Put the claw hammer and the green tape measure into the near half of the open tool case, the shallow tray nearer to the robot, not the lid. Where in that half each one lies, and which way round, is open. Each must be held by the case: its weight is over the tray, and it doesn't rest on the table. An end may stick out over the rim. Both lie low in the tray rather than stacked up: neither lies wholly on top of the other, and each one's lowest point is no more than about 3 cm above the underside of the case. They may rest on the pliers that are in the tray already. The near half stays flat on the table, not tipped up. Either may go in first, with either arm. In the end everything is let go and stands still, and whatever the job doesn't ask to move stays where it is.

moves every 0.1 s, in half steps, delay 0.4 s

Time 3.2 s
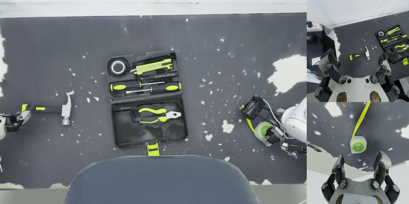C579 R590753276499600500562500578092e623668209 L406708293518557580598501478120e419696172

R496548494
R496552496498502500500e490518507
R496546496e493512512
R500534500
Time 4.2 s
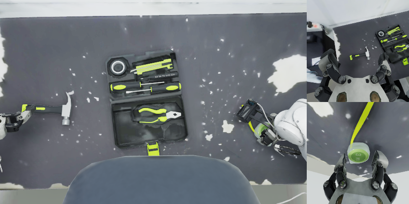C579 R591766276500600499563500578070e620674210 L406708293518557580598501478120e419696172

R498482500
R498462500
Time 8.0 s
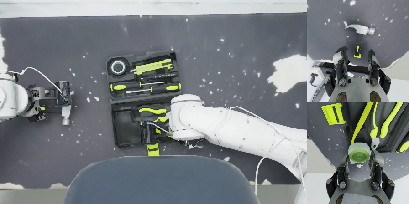C579 R518756277500600499490501600061e591682253 L414748294510599508510507401058e377672218

Re497474522 L496510502496510508500
Re497466528 L500510504496510508500
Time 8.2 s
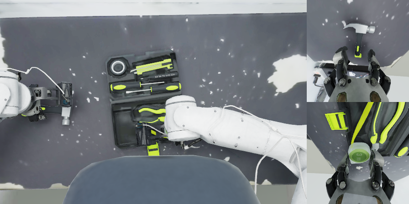C579 R515757277499600499488501599061e589681256 L413749294508600506506506400058e376670221

R502498508 L504510504496510506500e500478534
L502510504496510506500
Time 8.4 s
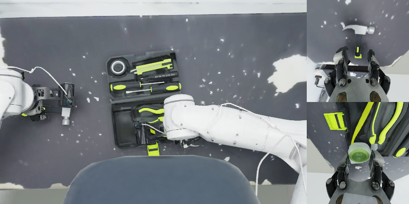C579 R515757277500600499487501599061e589679258 L414750294506600504503504400054e376669223

L494506504498506506500
Re497470522
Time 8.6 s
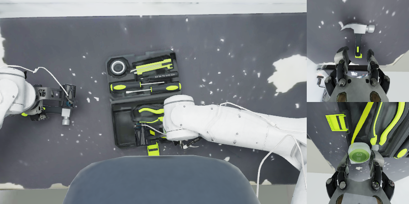C579 R515757277499600499487501599061e589677260 L414751294503600503500503400052e376667226

Re497472520 Le498488508
R504498506 Le498488508
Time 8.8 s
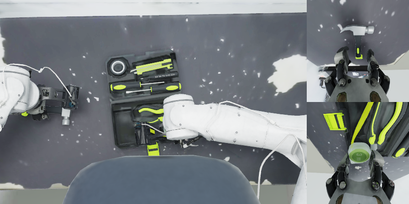C579 R515757278500600500487500599061e589676261 L414753294502600501496501400052e376666229

L496498502
hold
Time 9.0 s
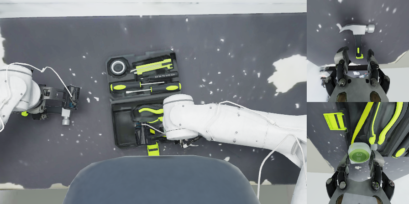C579 R514758277499600499487501599061e588674262 L414753295500600500494500400052e377665230

hold
hold
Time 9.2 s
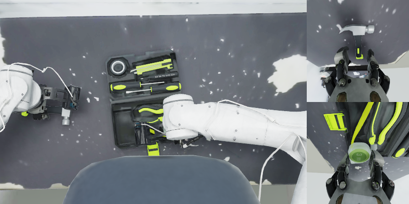C579 R515757278500600500487500599061e588673263 L414753295500600500494500400052e377664231

hold
hold
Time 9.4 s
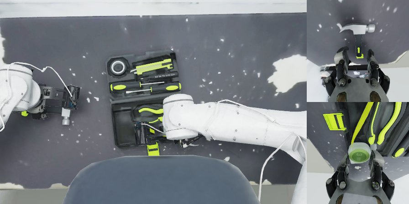C579 R515757278500600500487500599061e588673263 L414753295500600500494500400052e376664231

hold
hold
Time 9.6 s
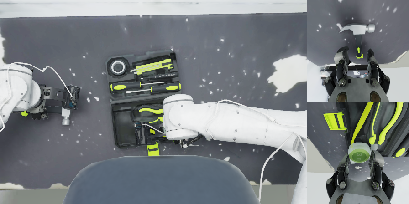C579 R515757278500600499487501599061e588672263 L414753295500600500494500400052e376664231

R500506500 L500520498
R500514500 L498540498
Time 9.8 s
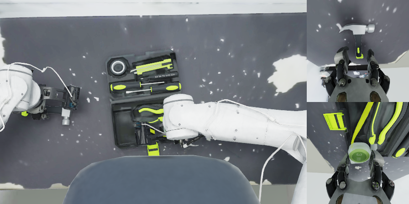C579 R515757278500600499487501599061e588672263 L414753295500600500494500400052e376664231

R500518498 L500558492
R500520496e491488512 L500564492e513510517
R500518496e491484516 L502556492e511500521
